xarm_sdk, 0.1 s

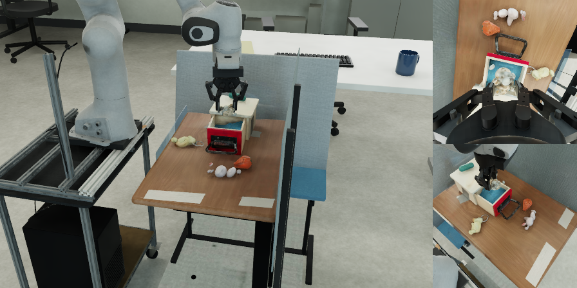R 357 78 143, 0 1 -100, -97 -24 0, 40. Camera 600 -1222 738, -18 86 -48, 98 21 0
arm.set_servo_cartesian([356.5, 78.2, 143.2, -179.9, 0.3, -76.2])
arm.set_gripper_position(404)

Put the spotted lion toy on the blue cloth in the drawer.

arm.set_servo_cartesian([360.9, 86.7, 134.4, -180.3, 0.1, -76.6])
arm.set_gripper_position(4)
